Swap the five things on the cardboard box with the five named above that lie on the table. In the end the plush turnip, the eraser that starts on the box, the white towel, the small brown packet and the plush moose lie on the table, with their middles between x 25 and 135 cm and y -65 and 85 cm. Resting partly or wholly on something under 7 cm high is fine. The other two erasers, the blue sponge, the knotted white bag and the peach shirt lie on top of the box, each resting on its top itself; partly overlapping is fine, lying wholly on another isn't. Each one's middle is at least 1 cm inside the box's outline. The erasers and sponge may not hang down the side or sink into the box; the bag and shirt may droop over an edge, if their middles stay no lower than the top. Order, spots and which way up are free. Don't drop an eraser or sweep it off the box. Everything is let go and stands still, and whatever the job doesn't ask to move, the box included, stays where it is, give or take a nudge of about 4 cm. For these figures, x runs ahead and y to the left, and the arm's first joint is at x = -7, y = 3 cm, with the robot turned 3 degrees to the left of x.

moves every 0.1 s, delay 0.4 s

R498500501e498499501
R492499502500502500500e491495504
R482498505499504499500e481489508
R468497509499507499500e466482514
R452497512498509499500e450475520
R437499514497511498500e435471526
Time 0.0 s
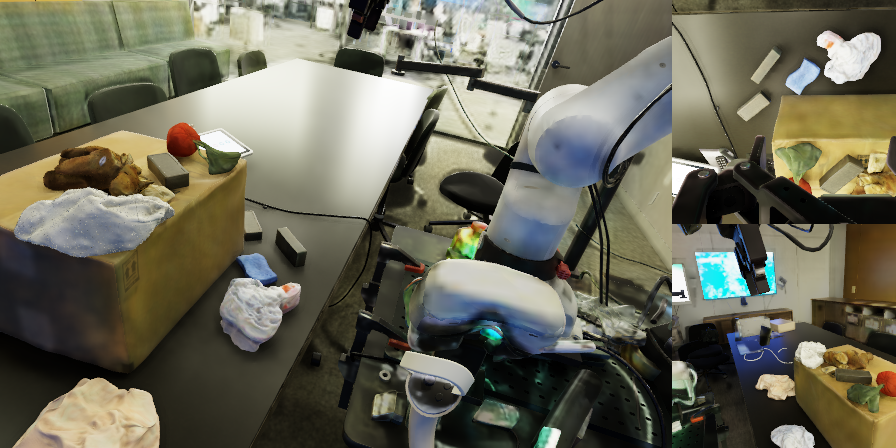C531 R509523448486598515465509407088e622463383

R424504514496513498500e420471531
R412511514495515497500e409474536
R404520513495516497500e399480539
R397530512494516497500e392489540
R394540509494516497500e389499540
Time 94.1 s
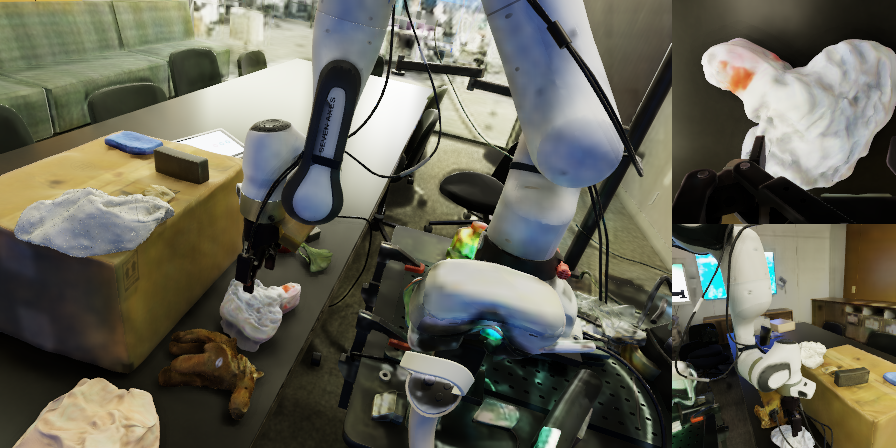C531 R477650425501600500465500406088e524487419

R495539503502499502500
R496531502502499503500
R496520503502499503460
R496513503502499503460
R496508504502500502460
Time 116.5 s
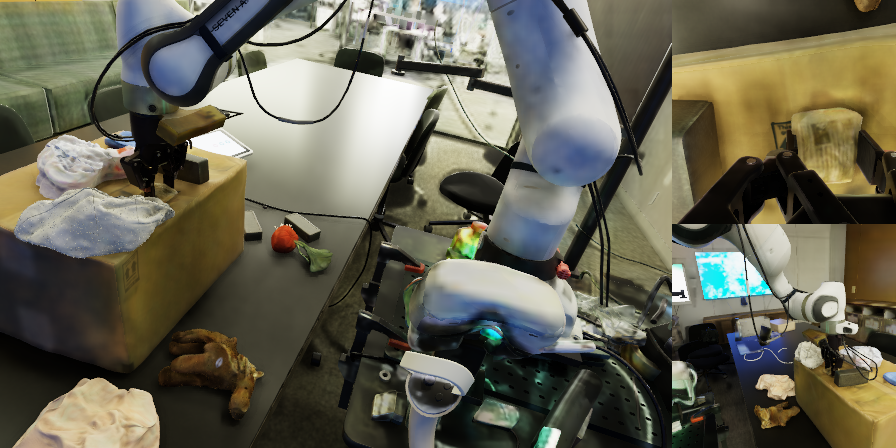C531 R425606432500600502458502409046e527482418

R498506488
R498506488
R498506488
R498496488
R499487487
R499469487
R499451487
R500433489
R501419492
R502417493
R504421493497500499490
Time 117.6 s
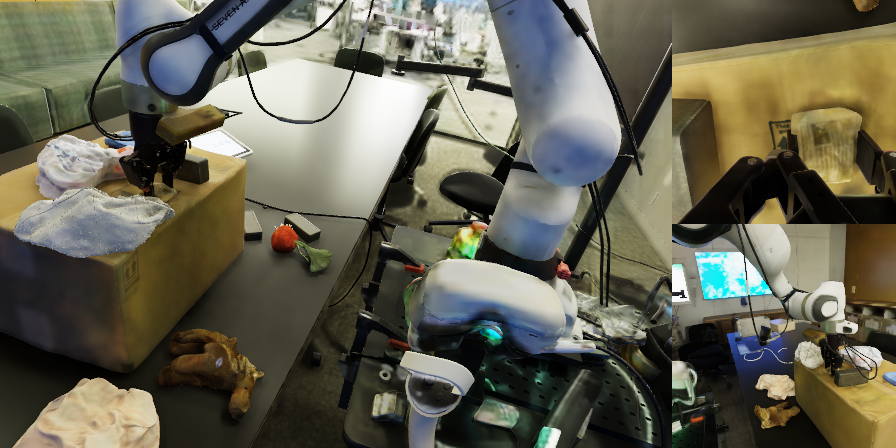C531 R424603431500600502459502409045e529479417

R505442493496500499490
R505462492496500499490
R504477492496499499490
R504485492496499499490
R503486492496499499490
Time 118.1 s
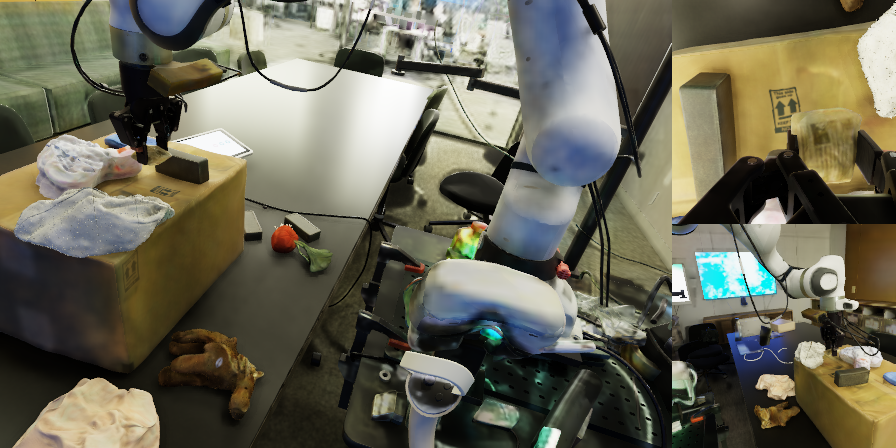C531 R424581431500600503458503409045e534474414

R503485492496499499490
R502485493497500500490
R501487496
R501491498
R501496499
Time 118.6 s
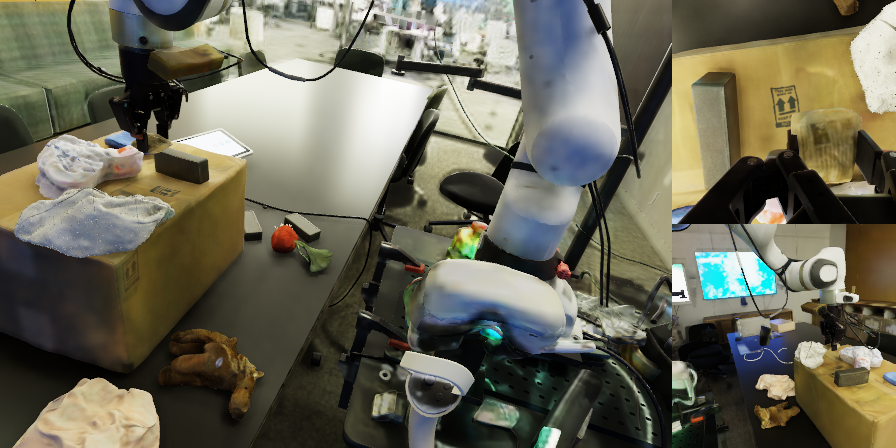C531 R424580430501600502458502409045e536472414

hold
R501503500
R501503500
R501503500
R501503500
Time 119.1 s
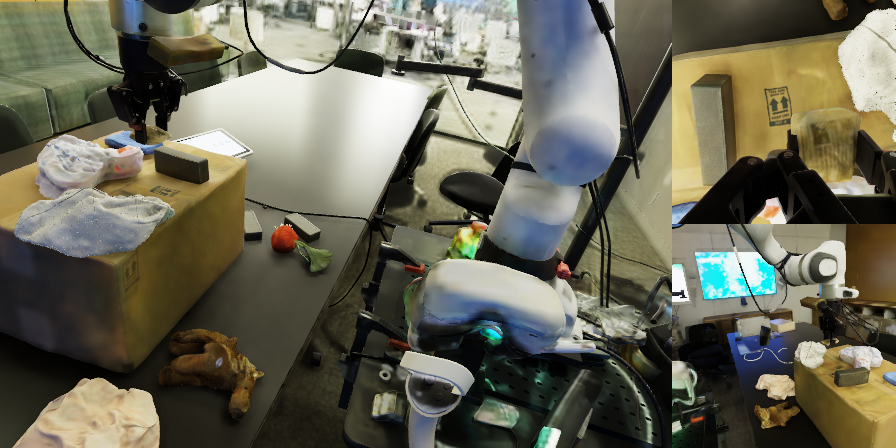C531 R425576429500600500458500409045e537471413

R500503501
R500502501
R499502501
hold
R498501500
R498501500
R510501509
R522501518500501500490
R531500524
R539497528500502501490
R543494529
R546493528501502502490
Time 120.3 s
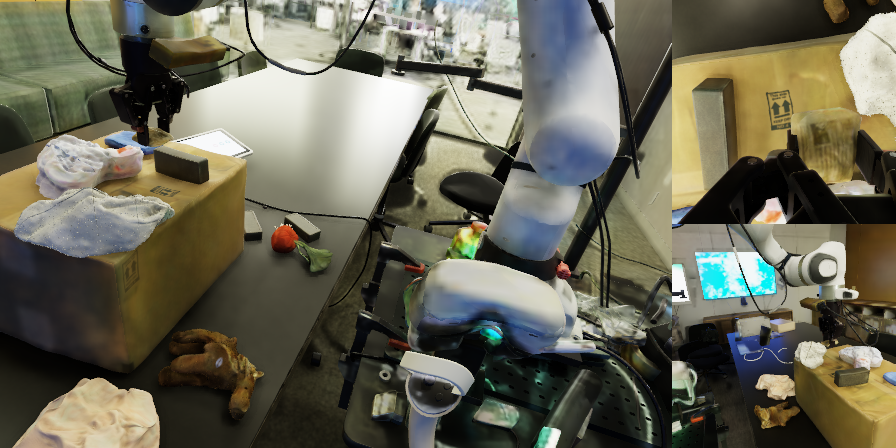C531 R427577430501600500458500409045e538470414

R539493521
R539494520501502502490
R539495521
R542496524501502501490
R536496521
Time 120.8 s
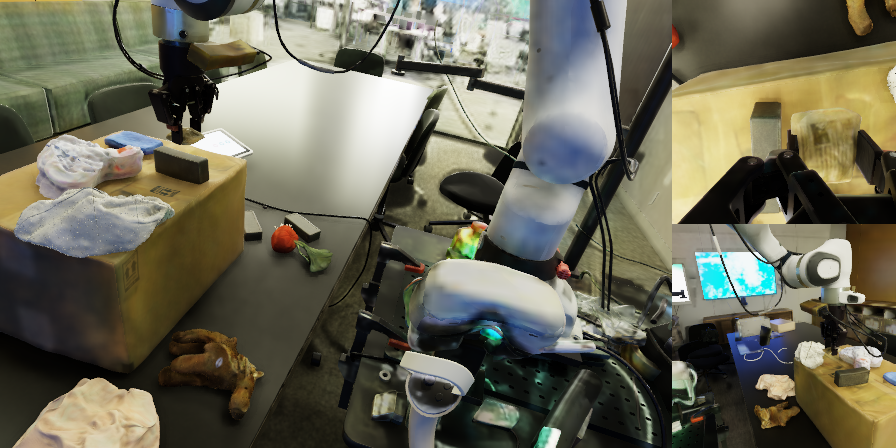C531 R439578442502600499455500411045e545466415

R536498522501502502490
R537501522
R540504524501502502490
R534503520
R532510519
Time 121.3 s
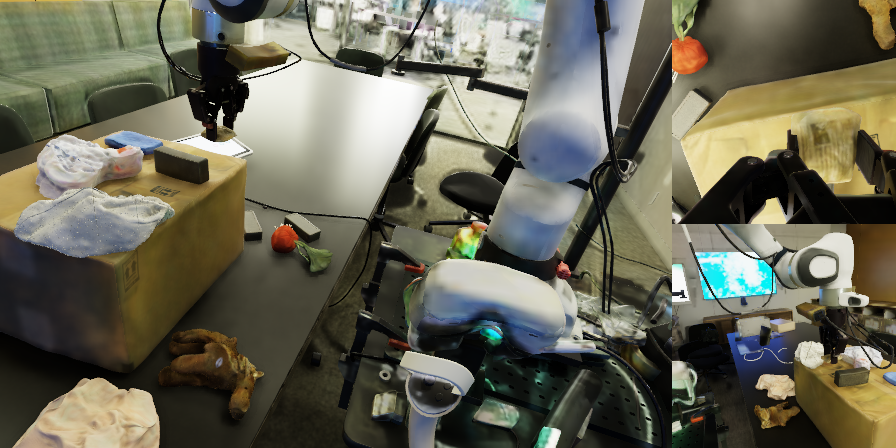C531 R452578450502600499453500412045e553462413

R530516517501501502490
R532522519501502502490
R526519515
R522524513
R517529511501501502490
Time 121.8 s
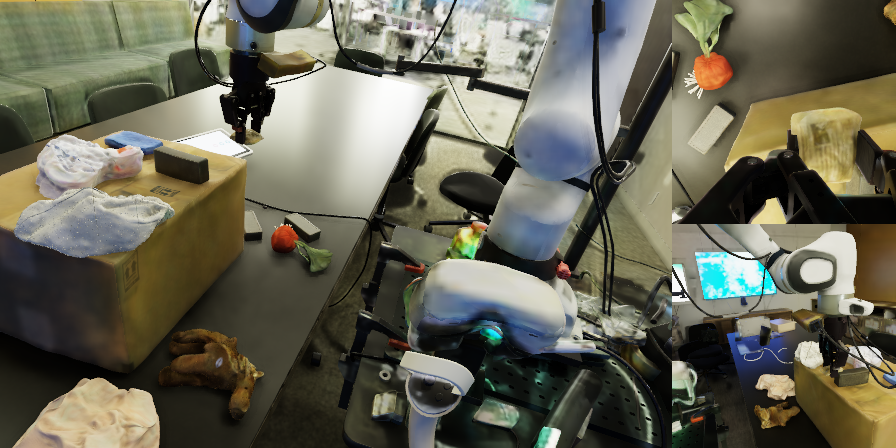C531 R464582458501600499450500413045e557460413

R515536510500502501490
R511533509
R507537509
R503541508501501501490
R502546507
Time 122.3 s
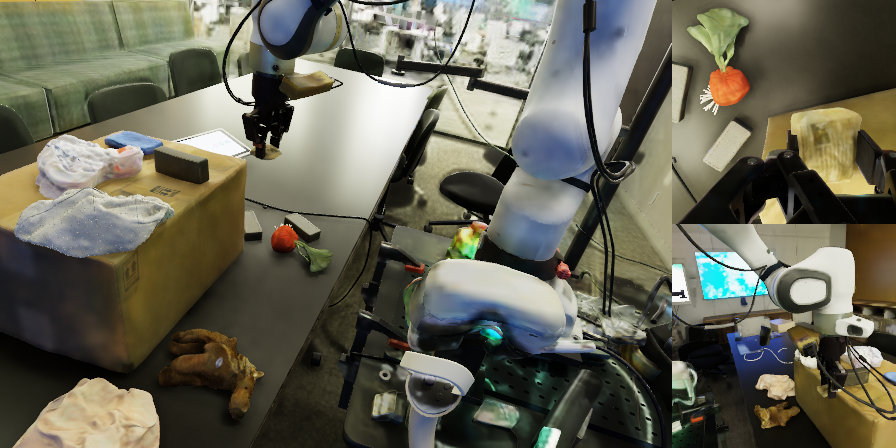C531 R474593463501600499447500415045e557461416

R501539506501501501490
R501541507
R500542508502501500490
R501546508503502500490
R500539507503502500490
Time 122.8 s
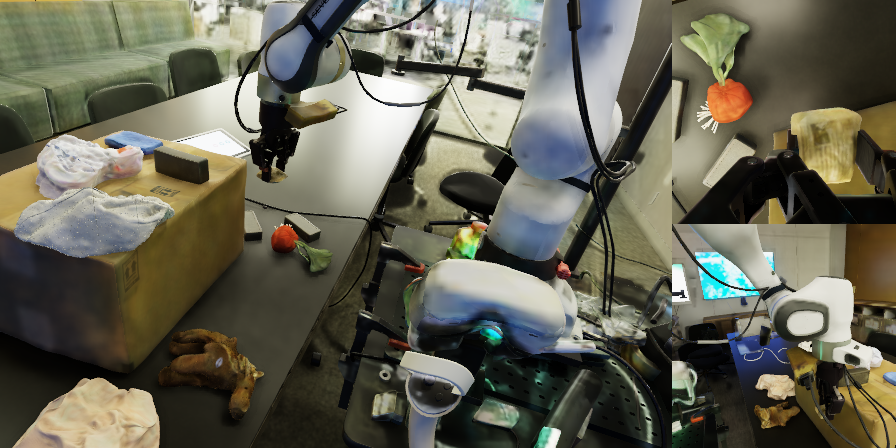C531 R476608464500600498445498416045e551465422

R499541506503502500490
R498543506503502500490
R497546507503502500490
R495540507
R494542507
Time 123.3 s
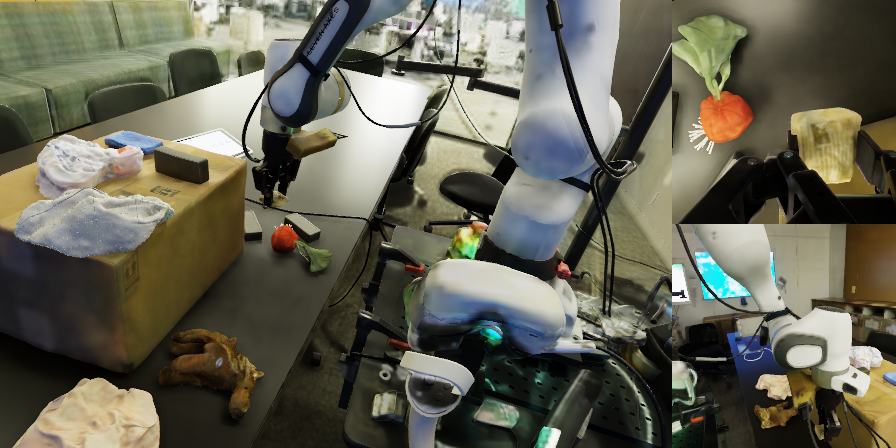C531 R478621465500600497443498418045e545471427

R493544508503501500490
R493548508503502500490
R493541507503502500490
R493544507503502499490
R493546507503502500490
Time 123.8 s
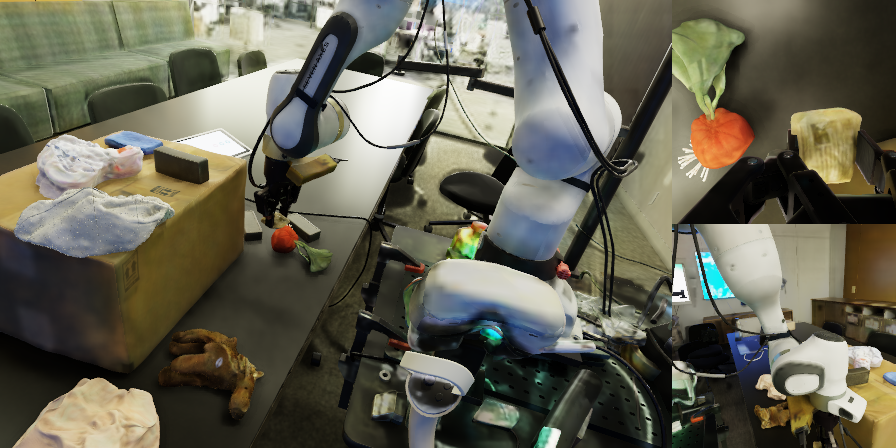C531 R480636466500600498441498419045e538479433

R493549508503502500490
R493542507
R493540507
R492536507
R491532507
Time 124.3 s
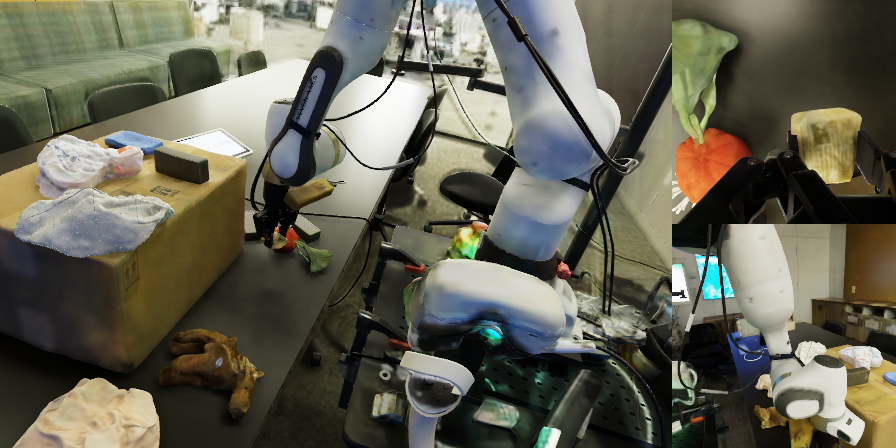C531 R481653466500600498438498421045e530491438

R492528506
R492524506503499500490
R493520506503499500490
R493514506503499500490
R493512506503499500490
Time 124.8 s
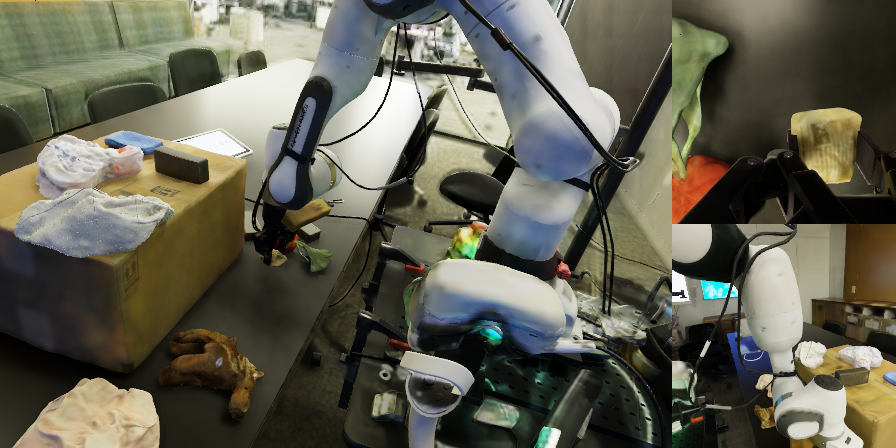C531 R481663466500600497438498422045e526500441

R493512505503499500490
R494512505503499500490
R494513504503499500490
R495512504503499500490
R495509505503499500490
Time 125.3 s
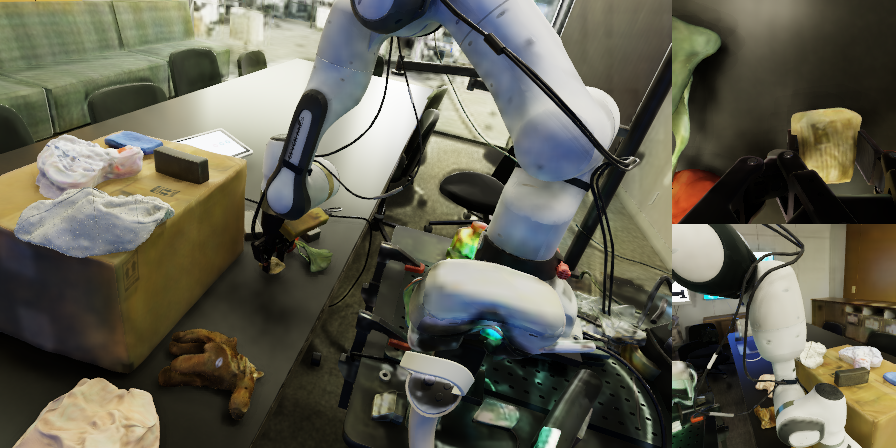C531 R480668467500600497437498422045e525505442

R494507505503499500490
R494504505503499500524
R494503505503499500524
R495503504503499500524
R495503504503499500517
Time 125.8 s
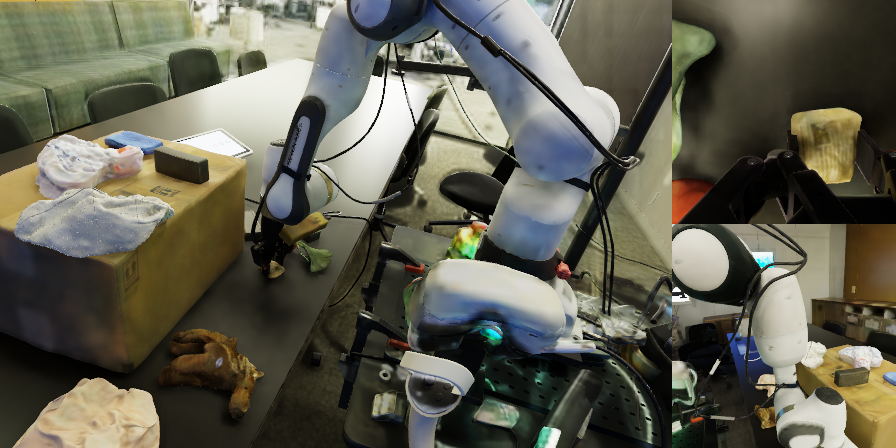C531 R480671467500600497437498422045e524507442

R496503503503499500509
R497503502
R499502501
hold
hold
